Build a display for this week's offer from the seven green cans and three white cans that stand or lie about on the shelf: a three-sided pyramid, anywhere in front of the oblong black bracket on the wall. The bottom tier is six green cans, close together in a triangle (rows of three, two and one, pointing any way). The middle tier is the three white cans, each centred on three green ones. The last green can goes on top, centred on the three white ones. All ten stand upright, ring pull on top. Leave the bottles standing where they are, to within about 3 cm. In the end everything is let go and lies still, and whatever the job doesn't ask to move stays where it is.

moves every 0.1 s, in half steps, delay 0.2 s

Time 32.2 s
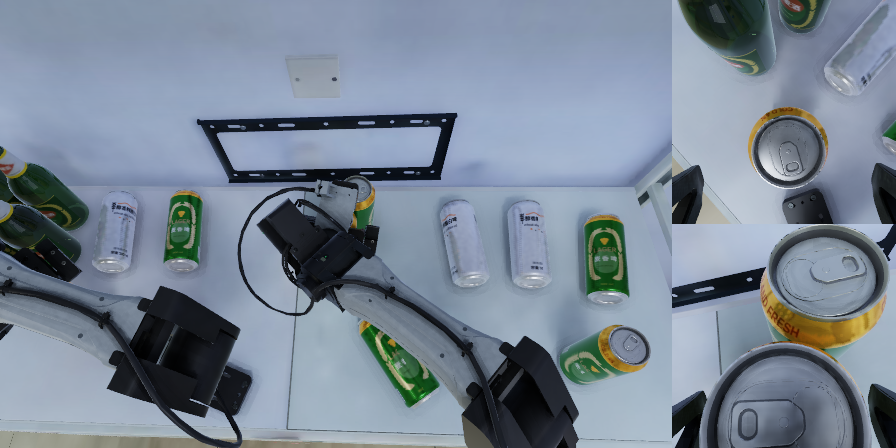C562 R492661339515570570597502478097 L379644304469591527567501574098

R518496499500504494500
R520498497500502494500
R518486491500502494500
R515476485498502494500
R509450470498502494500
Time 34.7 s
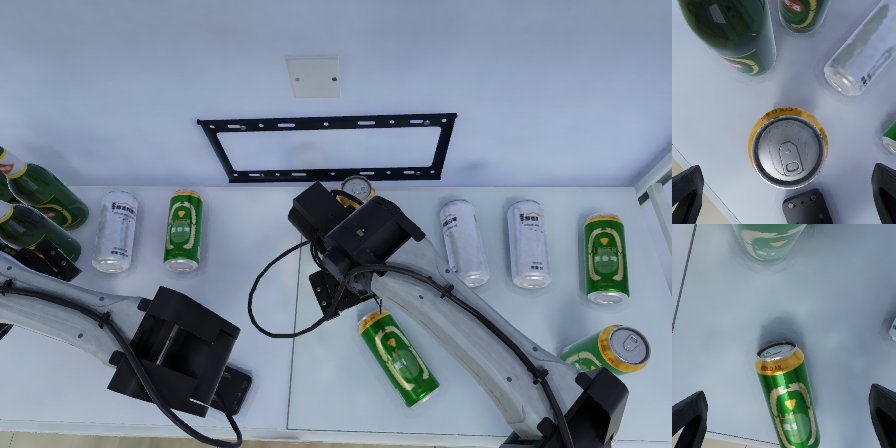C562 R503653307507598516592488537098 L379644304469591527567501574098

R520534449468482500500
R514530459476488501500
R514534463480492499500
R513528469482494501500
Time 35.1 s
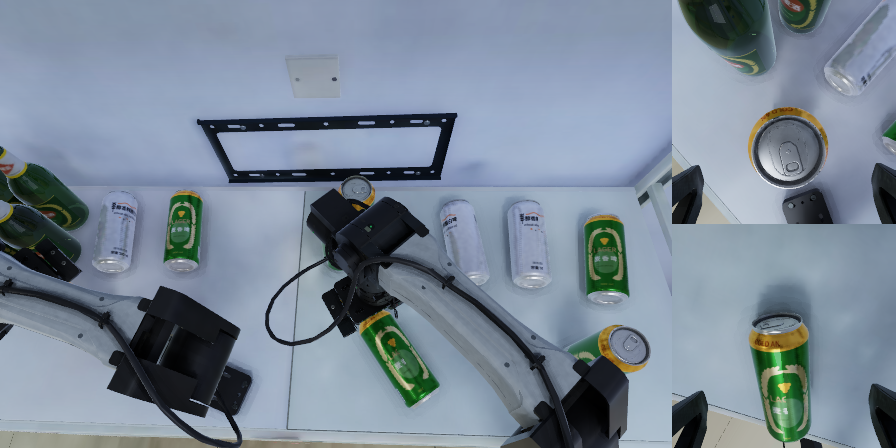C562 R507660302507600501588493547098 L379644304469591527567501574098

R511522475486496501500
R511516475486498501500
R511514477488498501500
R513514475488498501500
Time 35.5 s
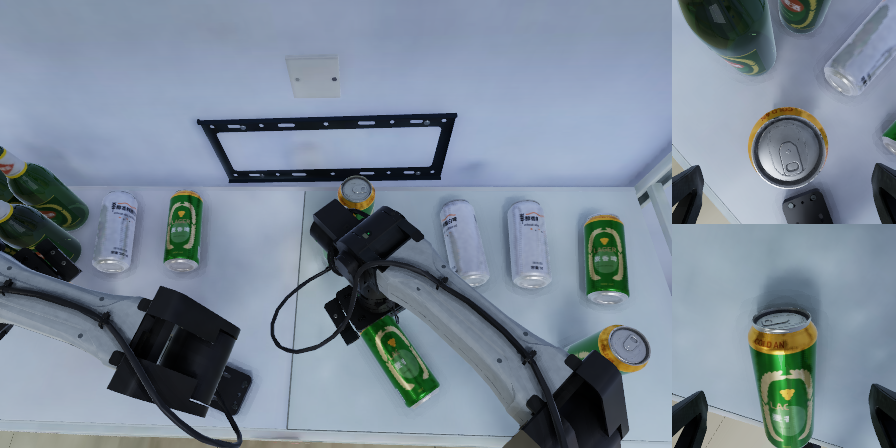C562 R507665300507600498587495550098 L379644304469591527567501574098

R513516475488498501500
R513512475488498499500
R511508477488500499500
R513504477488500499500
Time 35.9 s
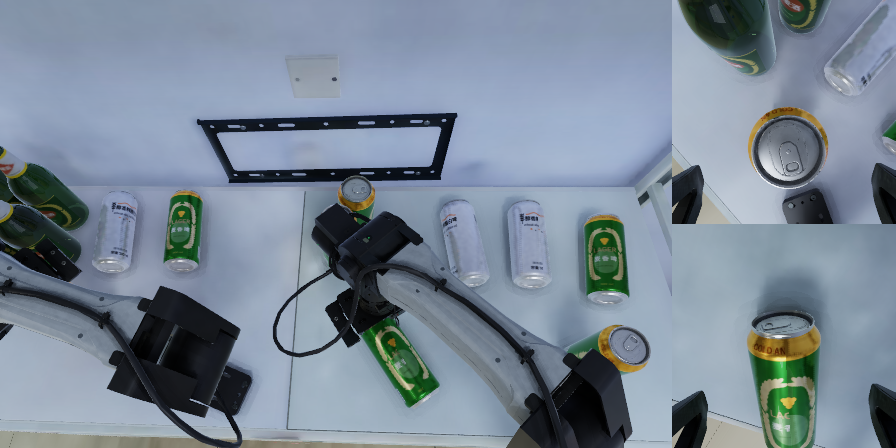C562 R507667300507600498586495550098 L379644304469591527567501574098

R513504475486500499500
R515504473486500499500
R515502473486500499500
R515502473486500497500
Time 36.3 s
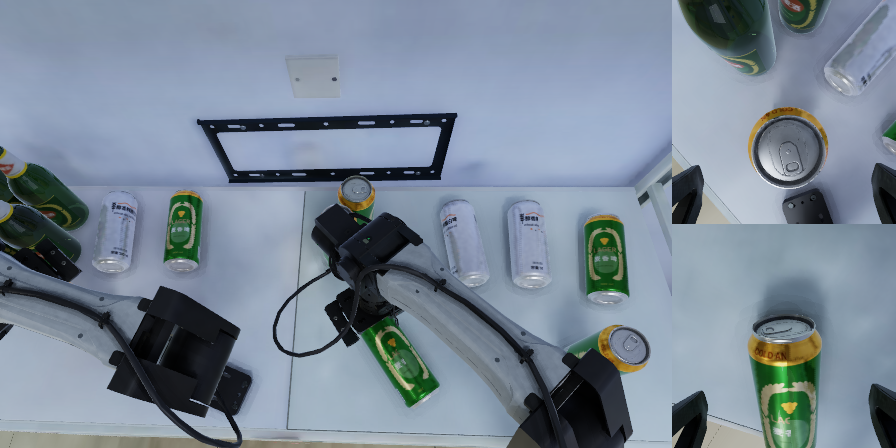C562 R507667301506600499586496550098 L379644304469591527567501574098

R515500473486500497500
R515500475486500497500
R515500475486500497500
R515500473486500497500
R515500473486500497500
R515500473486500497500
R515500475486500497500
R515500473486500497500
R515500475488500497500
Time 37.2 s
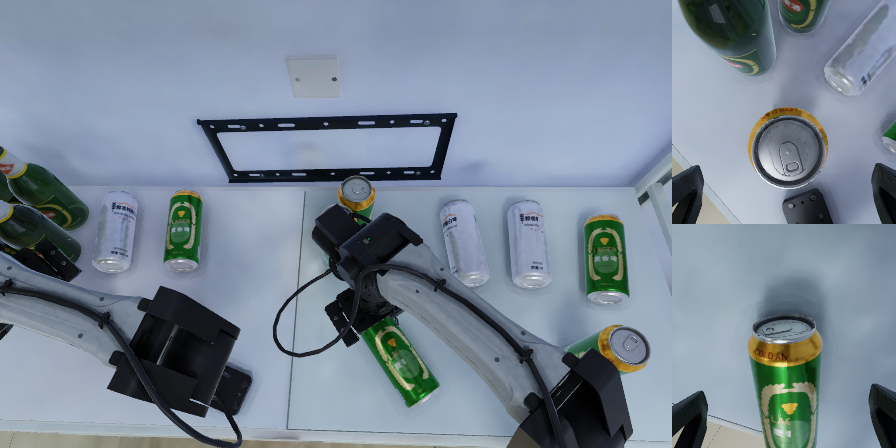C562 R507668300506600498586496550098 L379644304469591527567501574098

R513500479488498499500
R513502479490498498500
R513500479490498498500
R513500479490500496500
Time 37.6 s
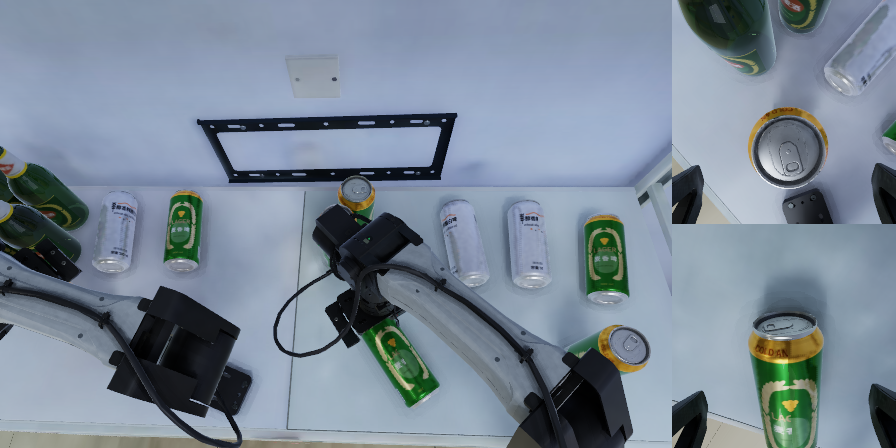C562 R507668300506600497586496550098 L379644304469591527567501574098

R511500479490500498500
R511500481490500498500
R511500481490500498500
R511500481490500496500
R511500481490500496500
R511500481490500496500
R509510482492498498500
R507520484492498500500
R509544478490496500500
R511560475490494500500
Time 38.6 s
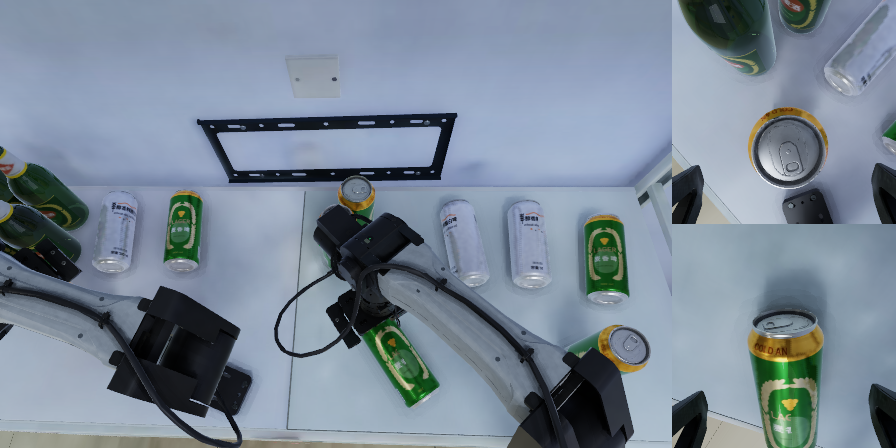C562 R508668299506600496586497550098 L379644304469591527567501574098

R509570480492494500500
R503572488496496502500
R500562494
R500556494498498502500
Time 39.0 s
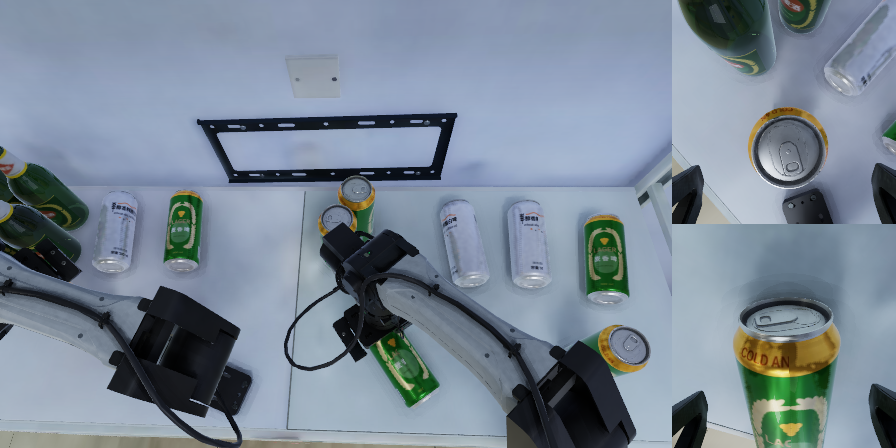C562 R510678296508599492585497552098 L379644304469591527567501574098

R502544492
R504534490494498500500
R505526488492498498460
R505520488492498498460
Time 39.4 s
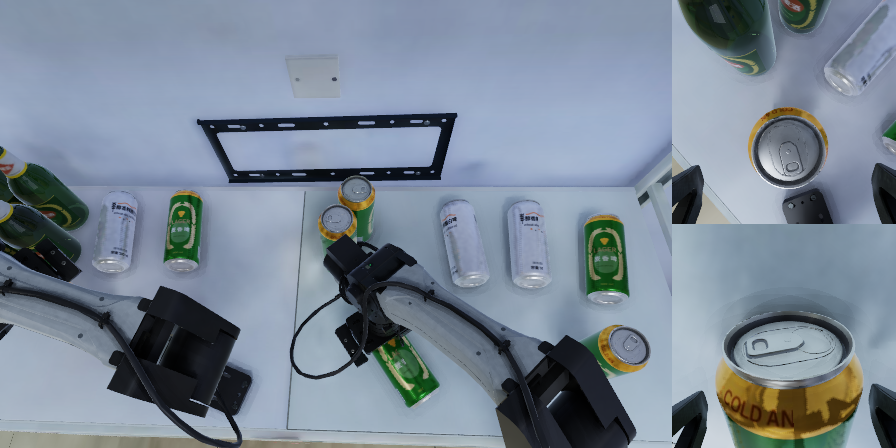C562 R510684295507599493585498552098 L379644304469591527567501574098

R505518488492498496460
R505518486492500498460
R505518486492500498460
R505518486492500498460
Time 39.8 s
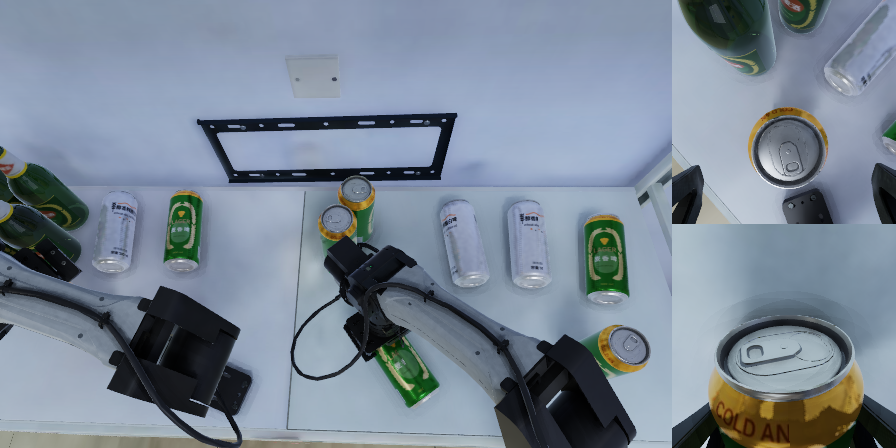C562 R510685296507600493585498553066 L379644304469591527567501574098

R507504484492500498490
R507490482490500498490
R507470482490500498490
R509448480492500498490
R509430480492500498490
R509416484494500498490
R507426484
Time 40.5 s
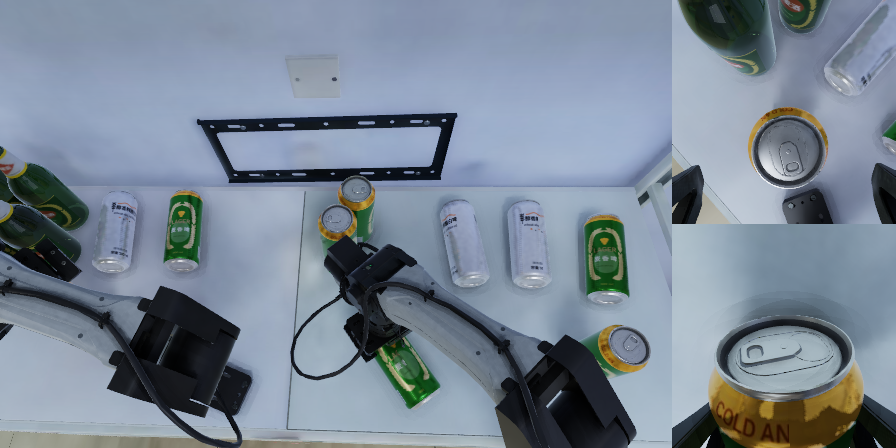C562 R510684295507599492585498553066 L379644304469591527567501574098

R509442482
R513456477494500498490
R511462479494500498490
R509464482
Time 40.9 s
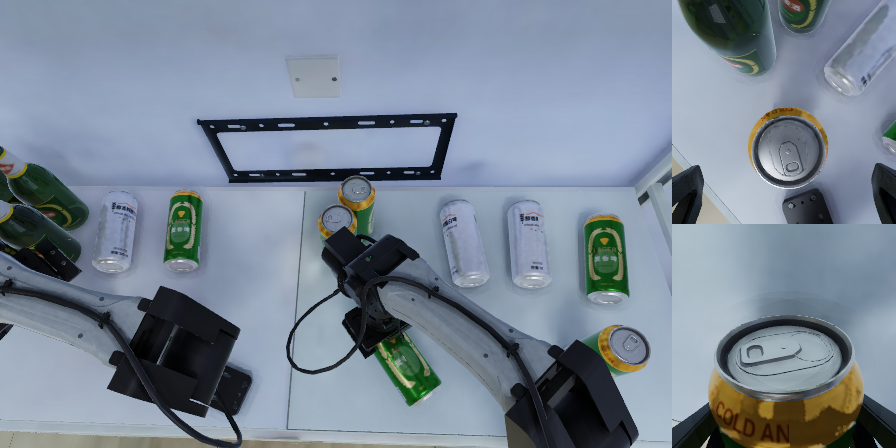C562 R510679295507599492585498553066 L379644304469591527567501574098

R507464484
R507464486
R507464486
R506460490498500504490
R504458496502500510490
R500450508509498520490
R497444522517498529490
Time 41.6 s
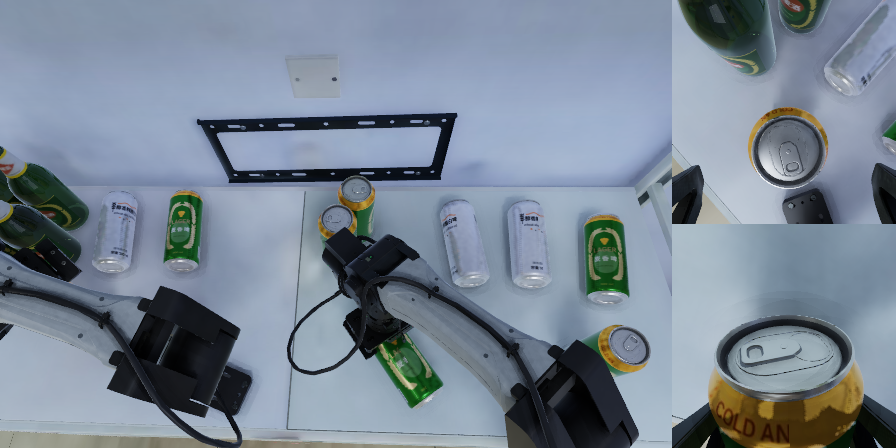C562 R510678295508599491585498553066 L379644304469591527567501574098

R494440534524498539490
R486438545530496545490
R480438549532494548490
R475434553536490550490
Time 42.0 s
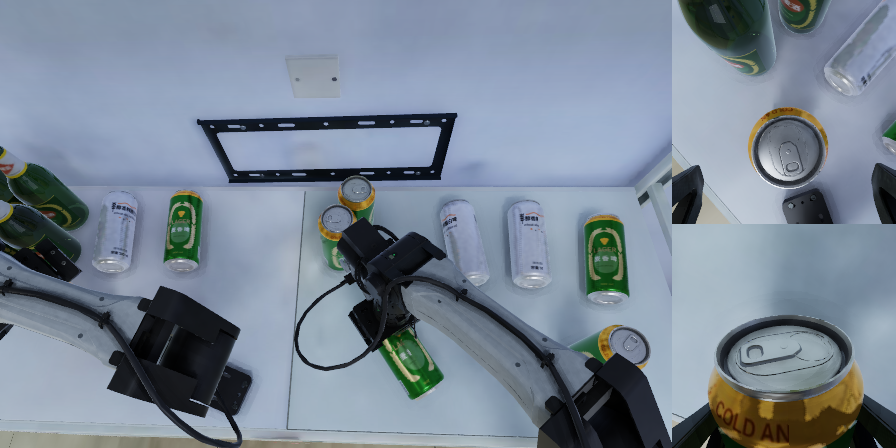C562 R511674299496600499585504552066 L379644304469591527567501574098

R471430555539488552490
R469424558541486554490
R467418560545484554490
R465412562549484556490
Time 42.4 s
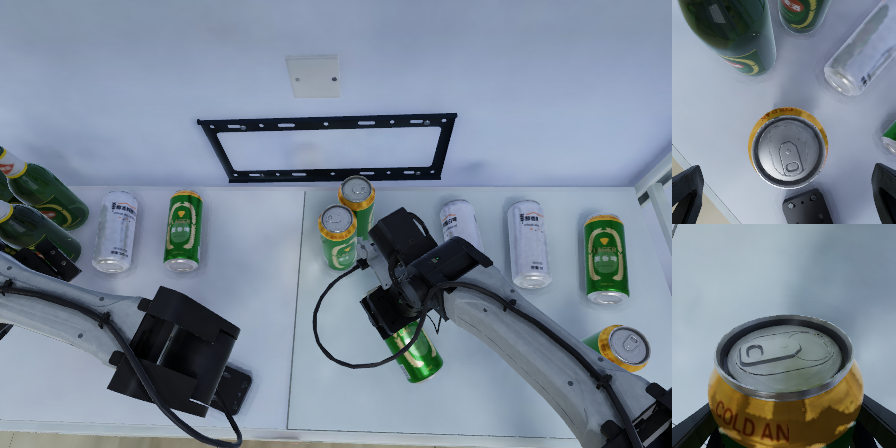C562 R512670304477597511583513554066 L379644304469591527567501574098

R463406564553482555490
R463400566555480555490
R463390568559478555490
R465382568563478557490
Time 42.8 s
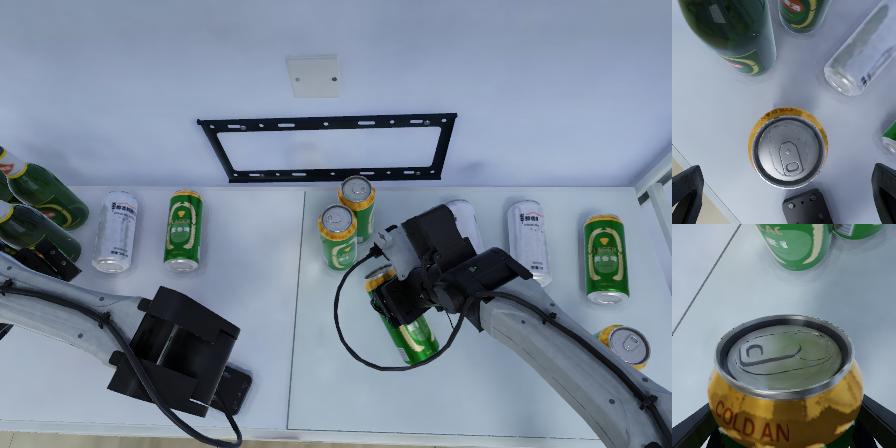C562 R512666310459588524578520559066 L379644304469591527567501574098

R467374564567478555490
R467366562569476555490
R467358562573476555490
R469350562577474554490
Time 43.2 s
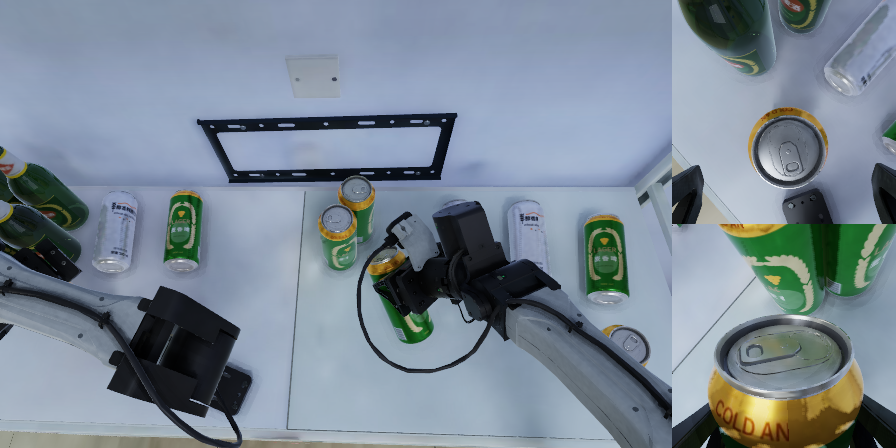C562 R513662317443574535571523566066 L379644304469591527567501574098

R470362548566478543490
R474358543570478541490
R476354543574478542490
R482356543578478544490
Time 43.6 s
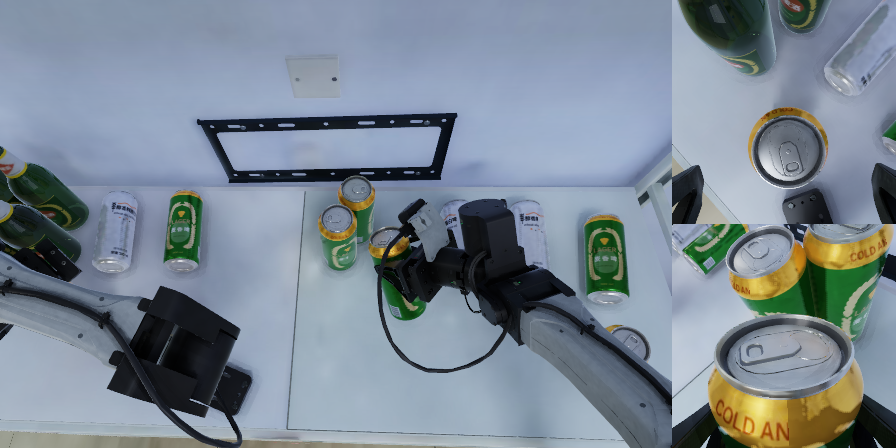C562 R513657323431558544565522573066 L379644304469591527567501574098

R486354545580480542490
R484362541578482538490
R484378535572482535490
R485398529564484531490
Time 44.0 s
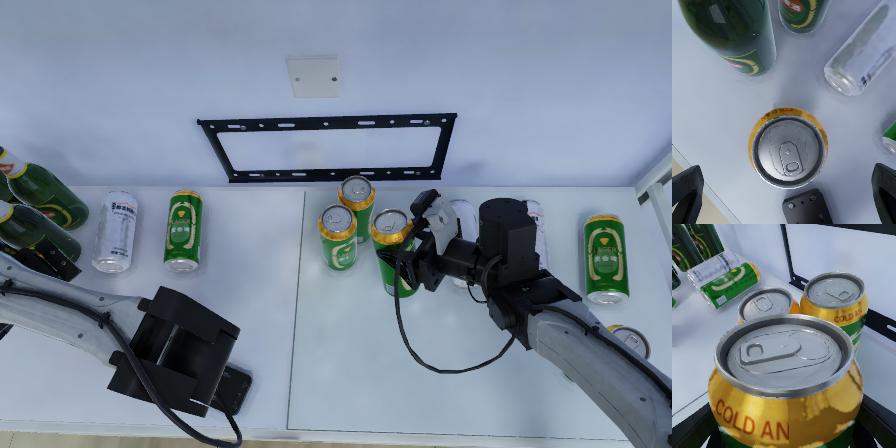C562 R513650328423538551560514579066 L379644304469591527567501574098

R487412525557486527490
R489418521553490525490
R489420519551490524490
R487426515549492522490
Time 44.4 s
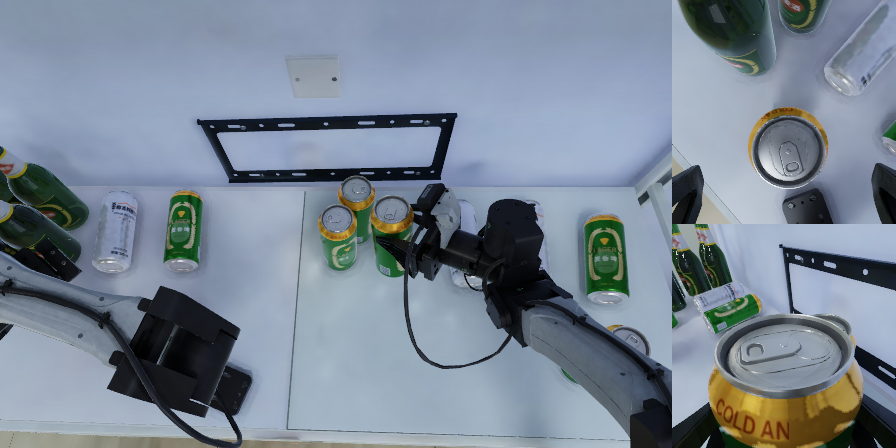C562 R513647332419523553556508582066 L379644304469591527567501574098

R487434515547492520490
R487444511543494516490
R486446509539494514490
R486446505537494512490
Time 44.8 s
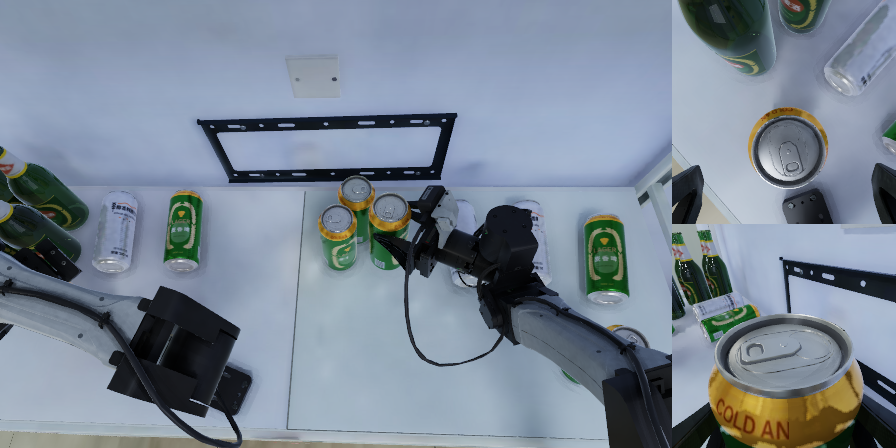C562 R512650335417516554555505583066 L379644304469591527567501574098

R486440505537494512490
R486438505537494512490
R488440505535494512490
R486442503535494512490
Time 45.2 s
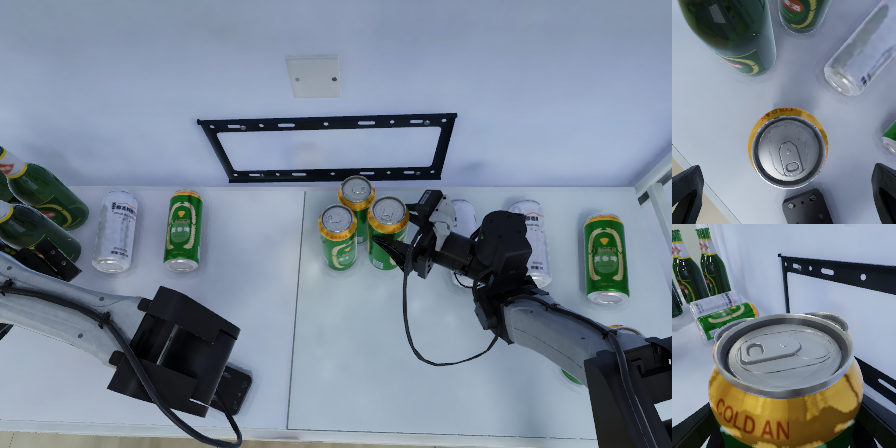C562 R512653336417514554555504583066 L379644304469591527567501574098

R484444503533494510490
R484442501533494510490
R486436501533494510490
R486432501535494510490
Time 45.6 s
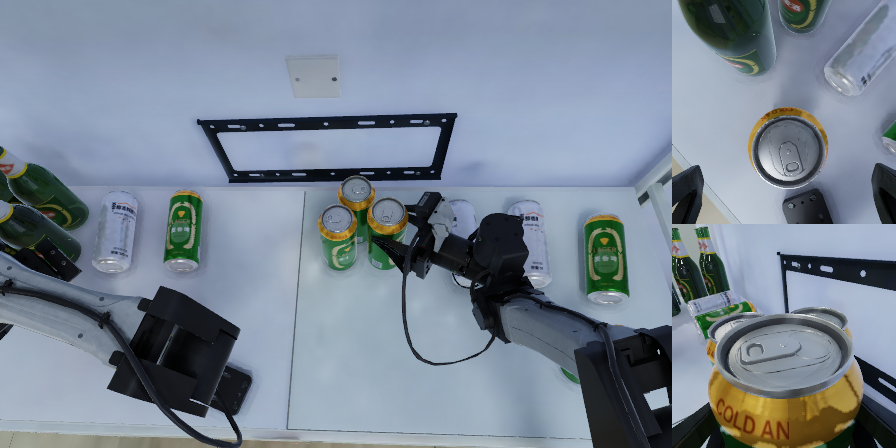C562 R511655336417514554555504583066 L379644304469591527567501574098

R486430501533494510490
R486430499533494510490
R486432499533494510490
R486432499533494510490
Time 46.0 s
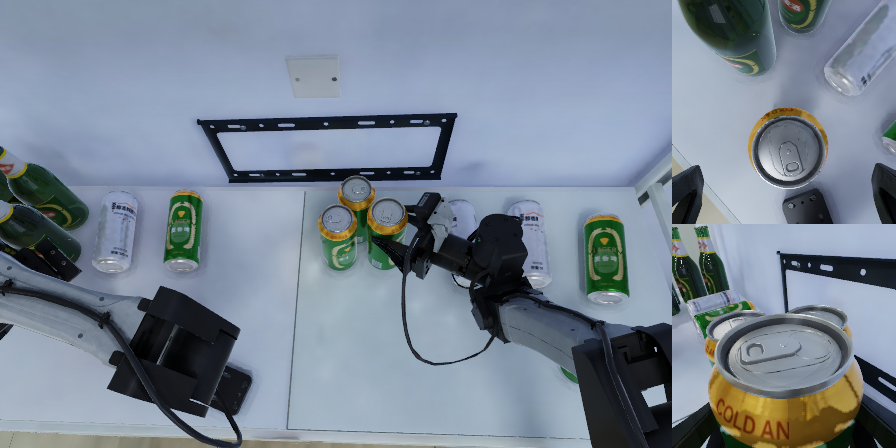C562 R511655337417513554555504583066 L379644304469591527567501574098

R486432499533494510490
R486432499531494511490
R486434499531494511490
R486436499531494511490
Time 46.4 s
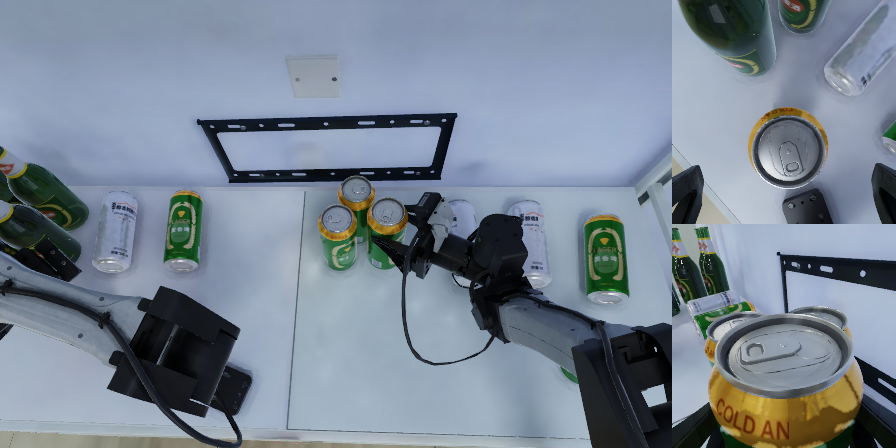C562 R511655337417513554555503583066 L379644304469591527567501574098

R488438501530496509490
R490440500528496509490
R490440500528496509490
R490440500528496509490
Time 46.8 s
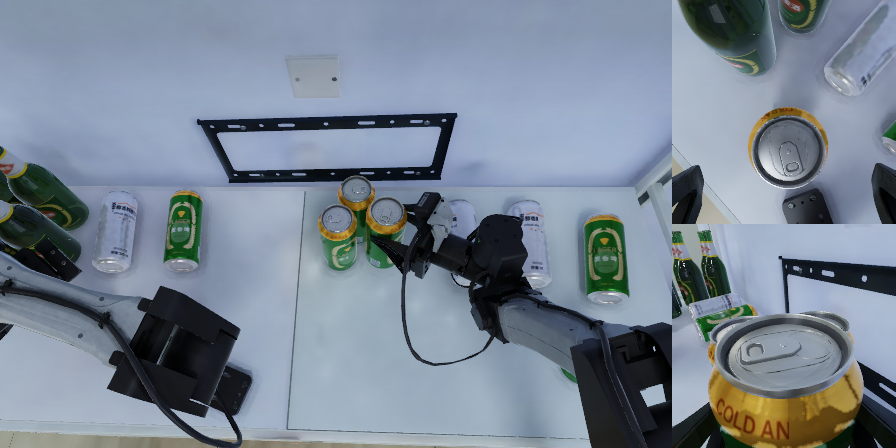C562 R511654337417512554555503584066 L379644304469591527567501574098

R488446501530496509490
R484454501533494510490
R482466501533494510490
R480474501532494508490
R480472499530494509490
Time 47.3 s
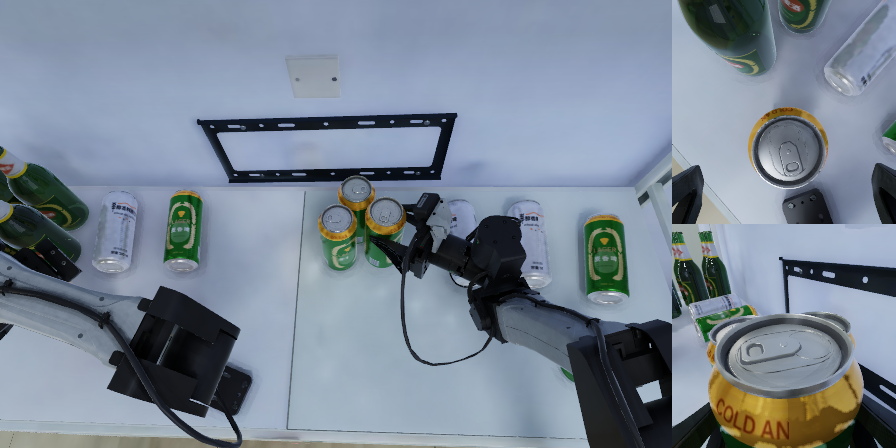C562 R510655337416510554554502584066 L379644304469591527567501574098

R482466499530494509490
R486458499533496510490
R488454499533496510490
R490454498530496509490
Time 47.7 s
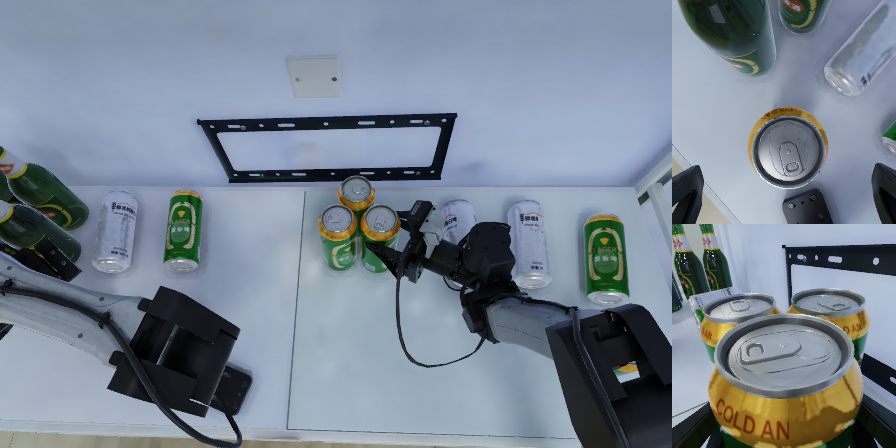C562 R509661337416511553553502585066 L379644304469591527567501574098

R490458498528496509490
R492484496516496505490
R494508494506498502490
R494510494
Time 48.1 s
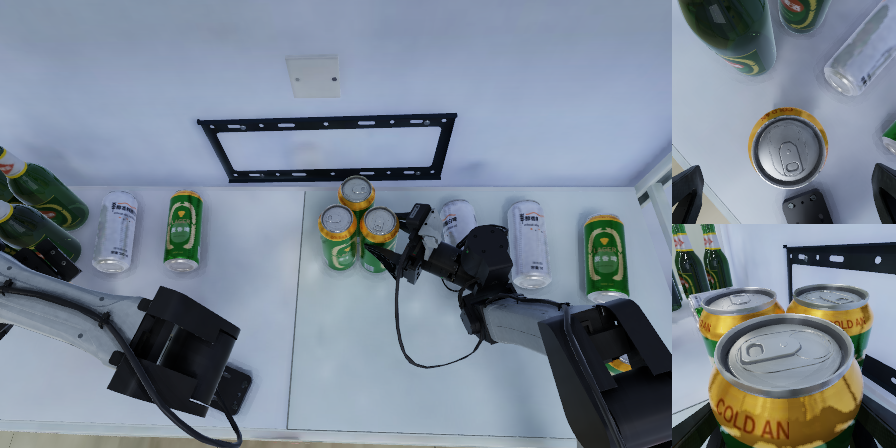C562 R508662337415509553553501585066 L379644304469591527567501574098

R494508494502498502533
R494508496502498502533
R494508496502498502528
R494514496
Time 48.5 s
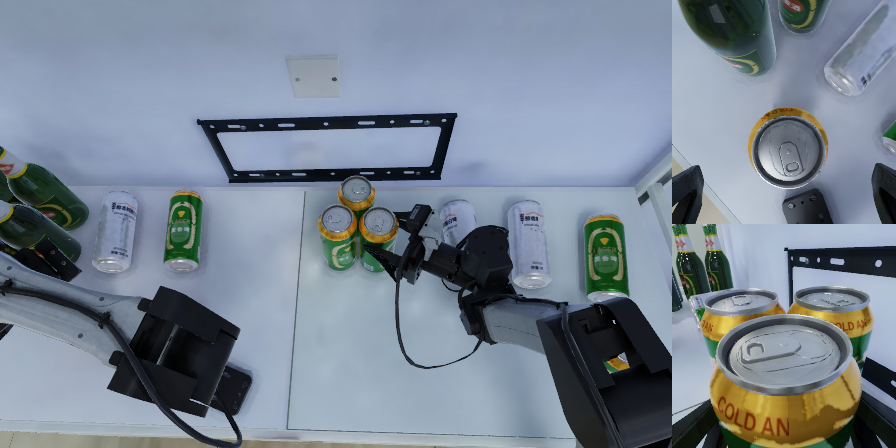C562 R508662337415508553553499585083 L379644304469591527567501574098

R494516494
R494518494
R494520496
R502510492
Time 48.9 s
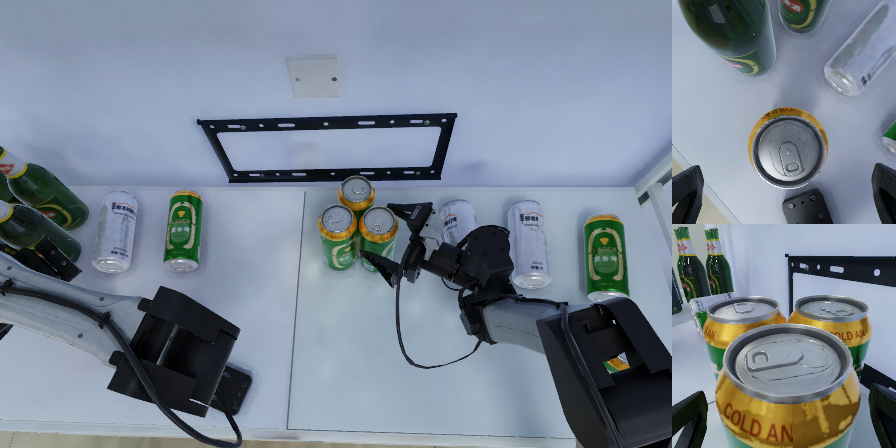C562 R508661337415506553553498585098 L379644304469591527567501574098

R507498488
R523470479
R537440472496500498500
R533440480
R521464489
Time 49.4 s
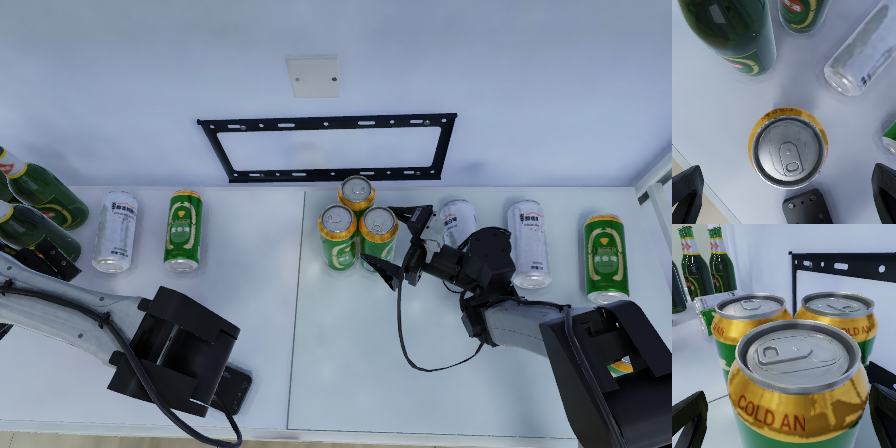C562 R509659335415507551552499586098 L379644304469591527567501574098

R508508494492500498500
R504530496488500497500
R504526496490500498500
R504524496492500498500
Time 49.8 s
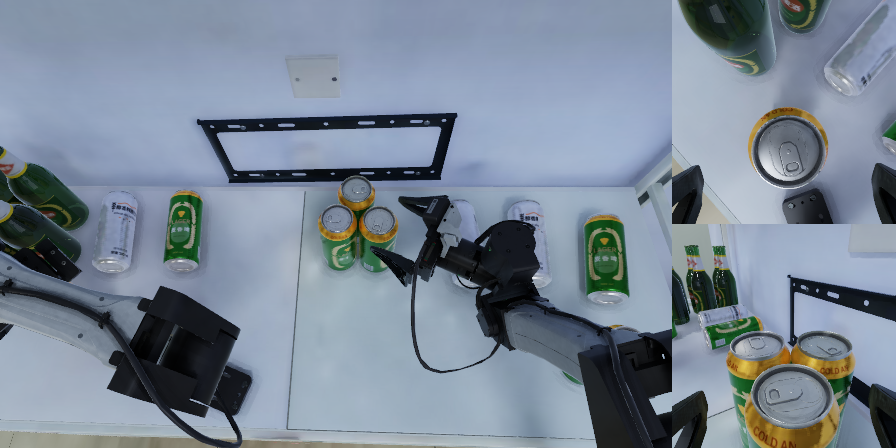C562 R512650334415505552552497585098 L379644304469591527567501574098

R504522498494500498500
R504520498494500498500
R504520498494500498500
R504520498494500498500
R504520498494500498500
R504520498494500498500
R504520500494500498500
R504518500494500498500
R504516500
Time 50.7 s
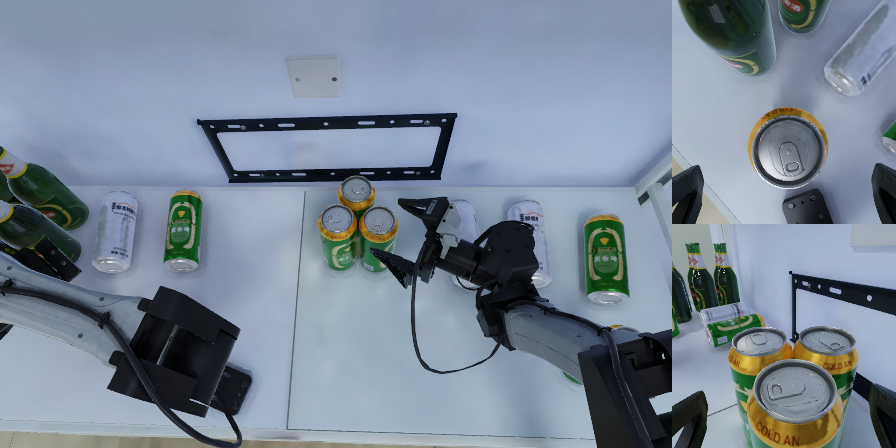C562 R512651333414506551551498586098 L379644304469591527567501574098

R504514500
R502514500
R502514502
R504512502
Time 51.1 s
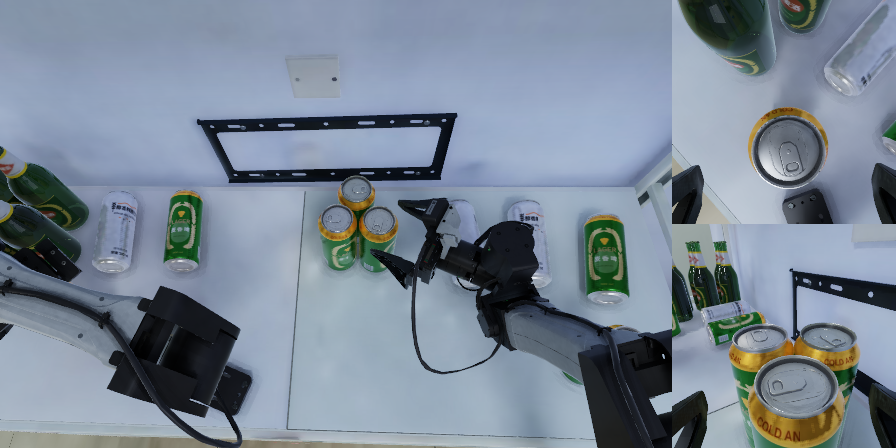C562 R512651333414507551551499586098 L379644304469591527567501574098

R504512502
R502512502
R502512502
R502512502
R502512502
R502512502
R528484495490504498500
R551458487482506497500
R575448486470512493500
R579440486466514494500
R576468490456514492500
R572500494448514493500
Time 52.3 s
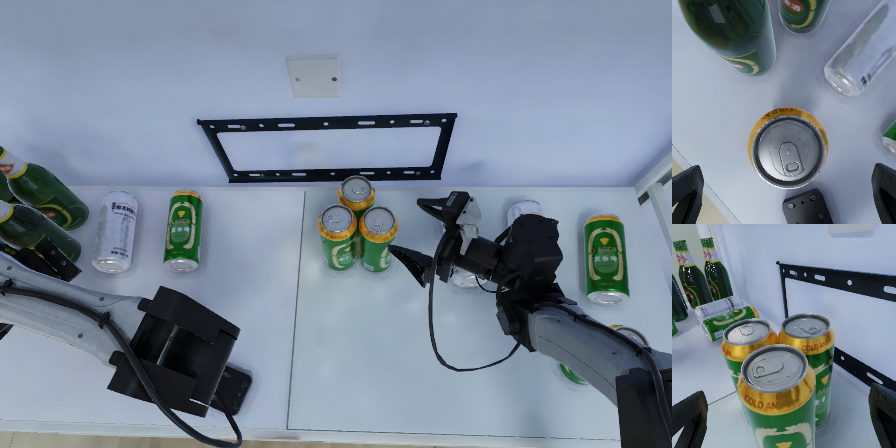C562 R521648332418514555556507582098 L379644304469591527567501574098

R572520494443516491500
R574522490443518491500
R572516491447518491500
R574510492451522488500
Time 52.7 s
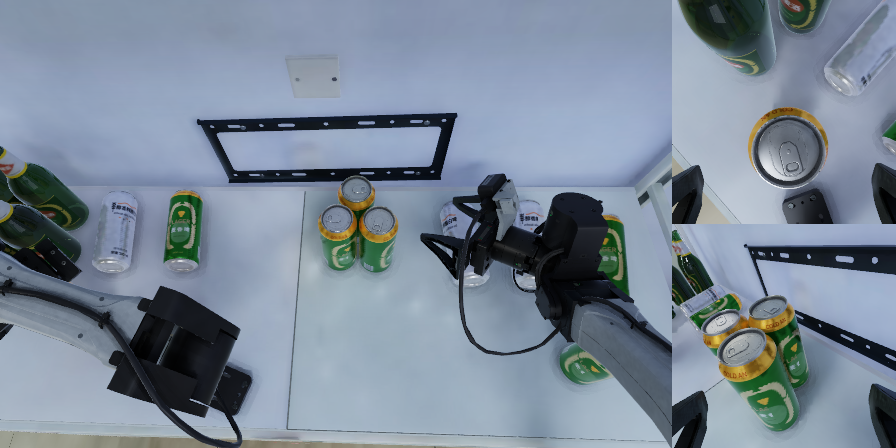C562 R534647333424531558565524573098 L379644304469591527567501574098

R576512494453524486500
R576518494451524484500
R578524494451526482500
R580534494449526482500
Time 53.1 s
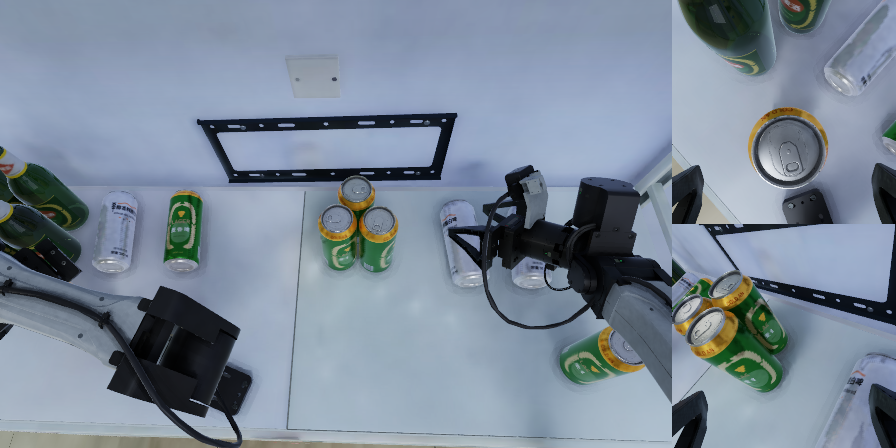C562 R546649334432547556573537557098 L379644304469591527567501574098

R582540490447528481500
R584540490449528478500
R586536490451528476500
R588532490451528474500
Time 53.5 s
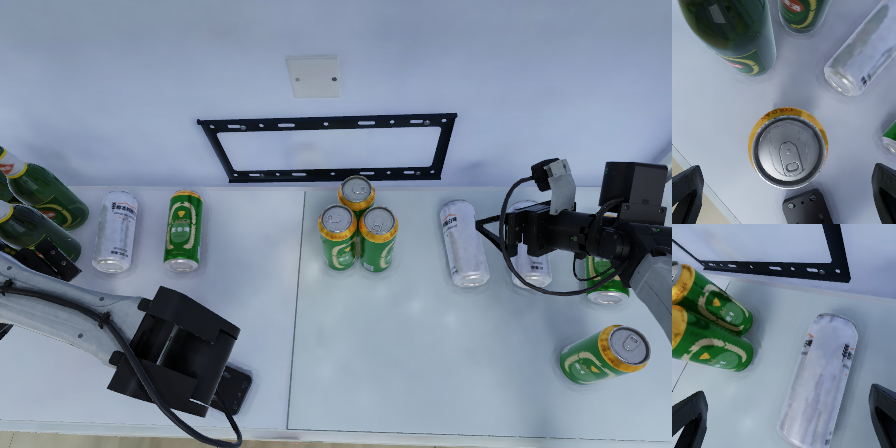C562 R559652335445565552583542537098 L379644304469591527567501574098

R590532488453528472500
R589532486452528470500
R589532482452528468500
R591532482452528468500
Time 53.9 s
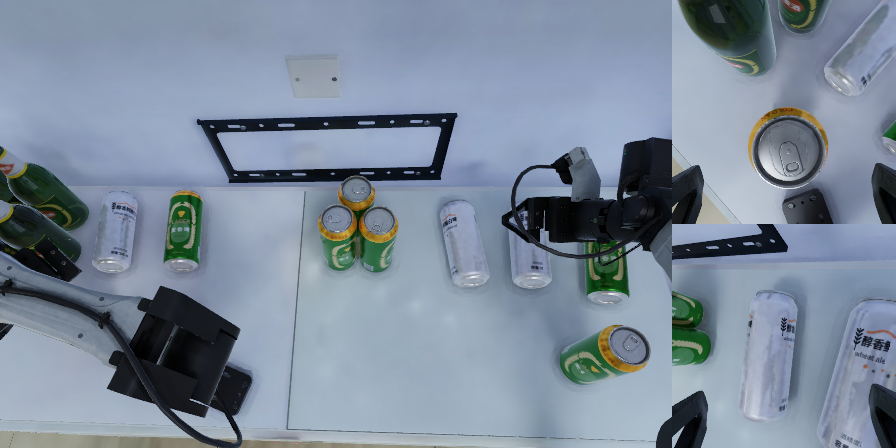C562 R573656336460581544592537516098 L379644304469591527567501574098

R595530481452528466500
R597530477452530464500
R597530475452528464500
R593528471454528462500
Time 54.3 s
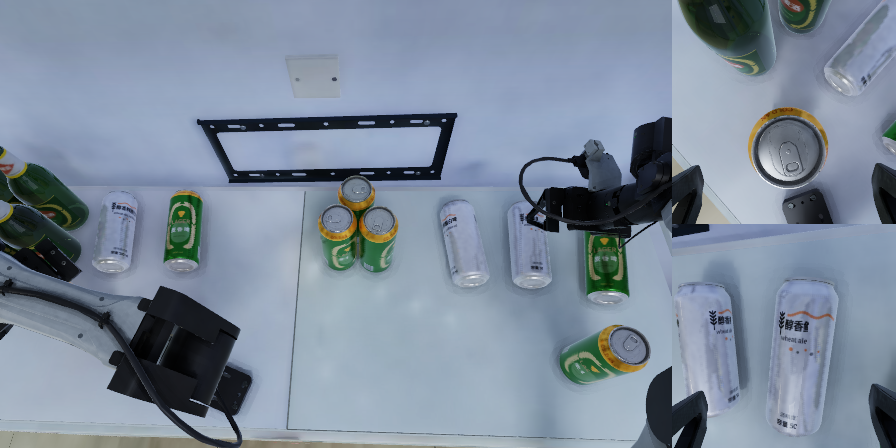C562 R586660338478593531597524498098 L379644304469591527567501574098

R567520471465520472500
R560518467467518474500
R557512469469516475500
R557510477473516475500
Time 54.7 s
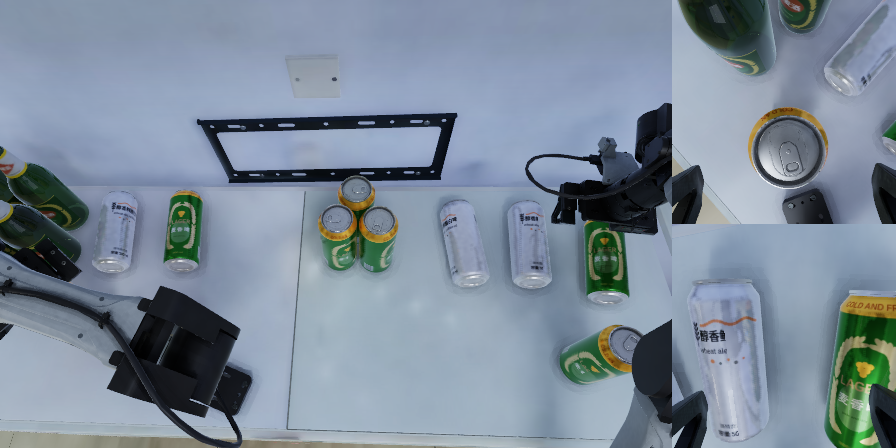C562 R598664338496599516599507485098 L379644304469591527567501574098

R545510476477512479500
R537508472477510483500
R533504474481510483500
R533504480483510485500
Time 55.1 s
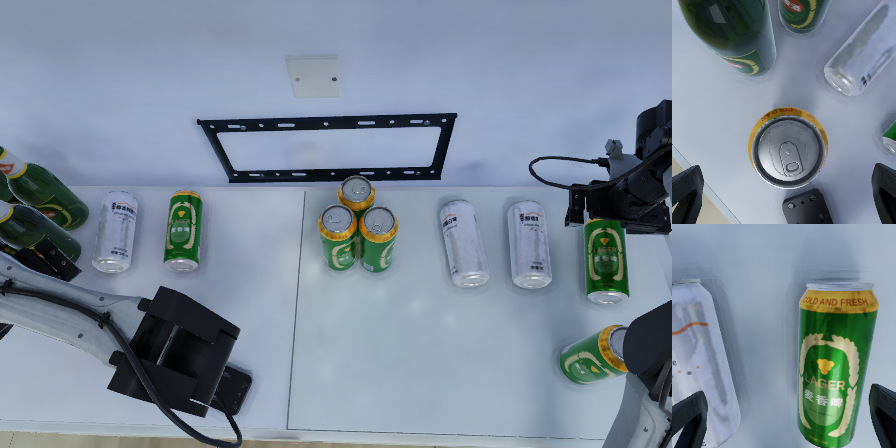C562 R605666337506600507598496480098 L379644304469591527567501574098

R529506479483508487500
R529504483485508487500
R521504481487506489500
R519502481487506489500
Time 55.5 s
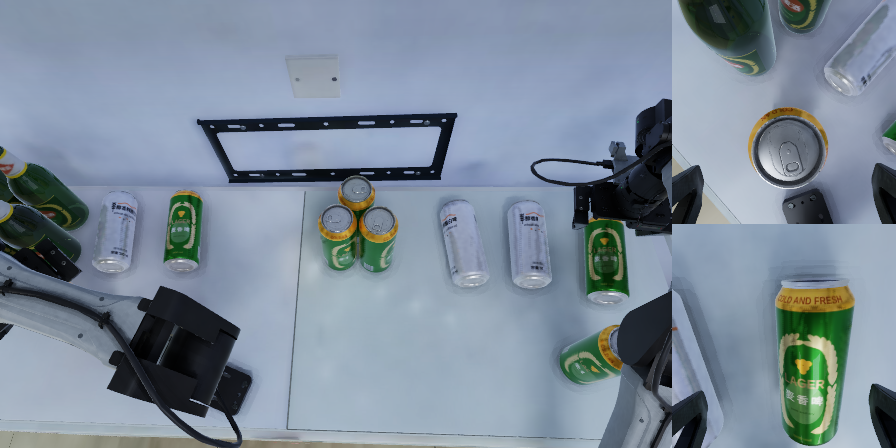C562 R609667337512599502597489477098 L379644304469591527567501574098

R521502481487506489500
R519502485488506491500
R513502485490506492500
R509502484490504494500
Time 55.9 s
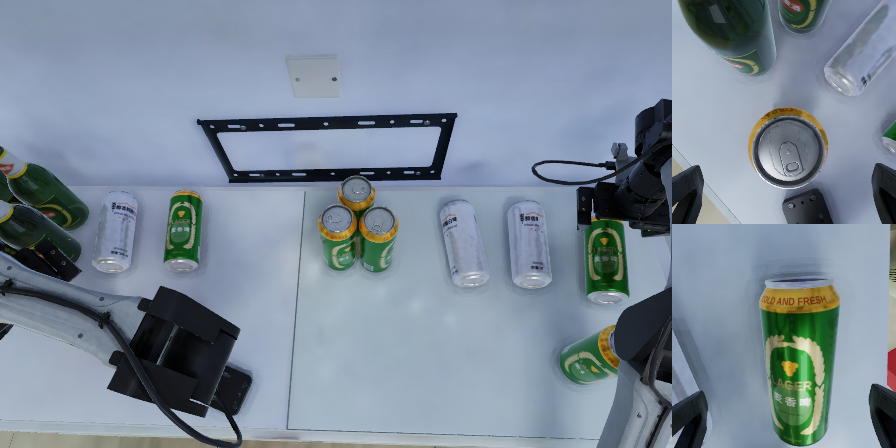C562 R611667336515599499596485476098 L379644304469591527567501574098

R507500480492504496500
R507498482492504496500
R505500484492504496500
R505496486494504496500
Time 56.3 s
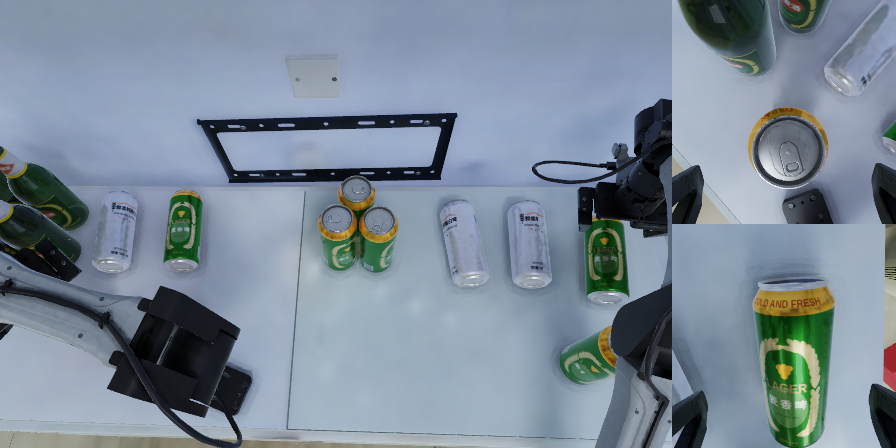C562 R612668336516599498596484476098 L379644304469591527567501574098

R505496488494504496500
R505496488494502494500
R505496488494502494500
R505498488494502496500
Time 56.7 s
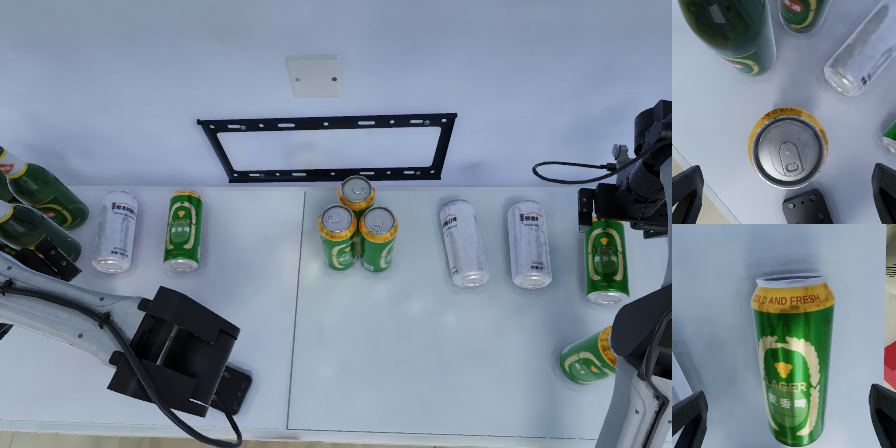C562 R612668336516599497596484476098 L379644304469591527567501574098

R505498488494502496500
R505498488494502496500
R503500488494502496500
R503500488494502496500
R505498488494502496500
R505500488494502496500
R503500488494502496500
R503500488494502496500
R505498488494502496500
R505500488494502496500
R503500488494502496500
R503500488494502496500
R505498488494502496500
R505498488494502496500
R505498488494502496500
R508506494498502494500
R512512499500502494500
R516520491500502492500
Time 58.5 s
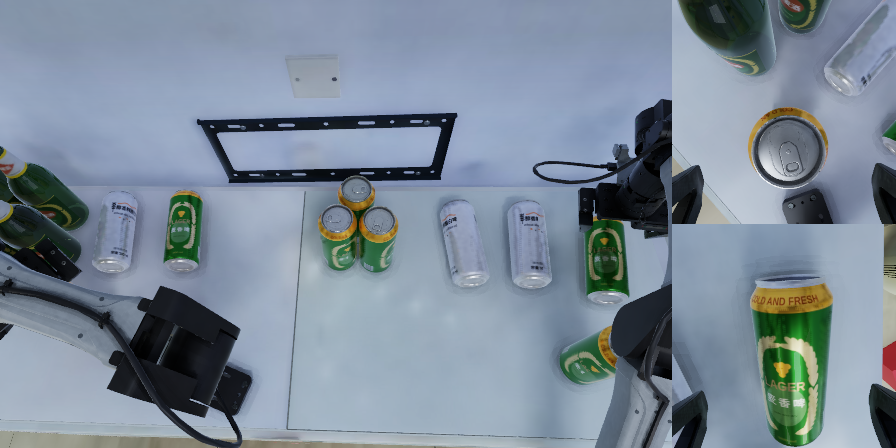C562 R612668336516599497596483476098 L379644304469591527567501574098

R517510487504500490500
R517508471504500490500
R517496469507500488500
R521500479511498487500
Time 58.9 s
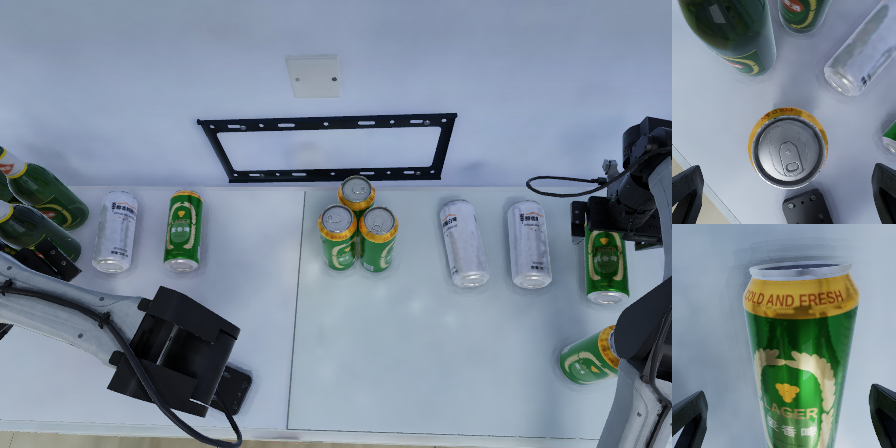C562 R612677333515598492596483476098 L379644304469591527567501574098

R523512489511498487500
R522522499510498490500
R522526499506498492500
R518512499504498492500
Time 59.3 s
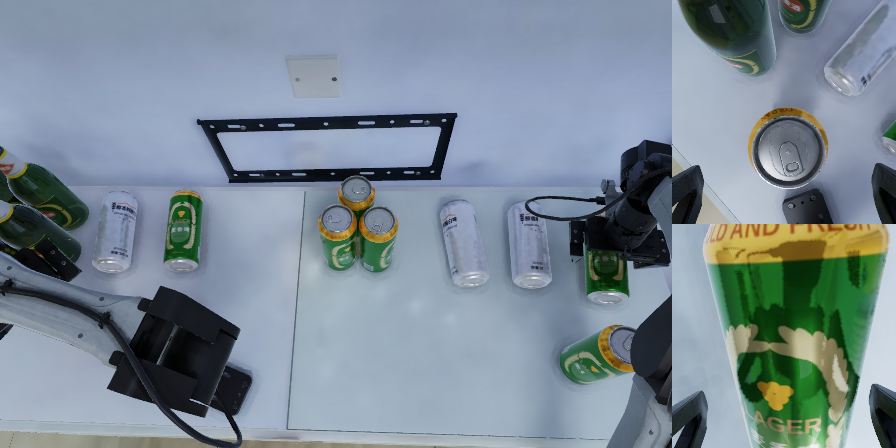C562 R613683327516598492595482476098 L379644304469591527567501574098

R514504497502498494500
R512494495500498494460
R508490494500498494460
R506488494498500494460
